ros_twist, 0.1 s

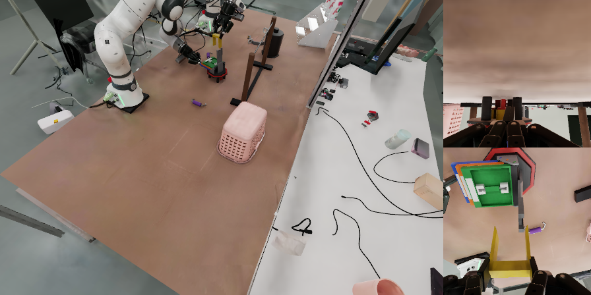R 323 -42 281, -10 -64 -76, 95 -28 10, 52. L 195 -10 35, 90 -2 -43, 2 100 0, 0. Camera 861 -1149 871, -22 54 -81, 89 44 6

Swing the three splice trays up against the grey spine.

right_twist: {linear: {x: -0.003, y: -0.003, z: -0.001}, angular: {x: 0.00, y: 0.00, z: 0.00}}
right_gripper: {position: 0.012}
left_twist: {linear: {x: 0.000, y: 0.000, z: 0.000}, angular: {x: 0.00, y: 0.00, z: 0.00}}
left_gripper: {position: 0.000}
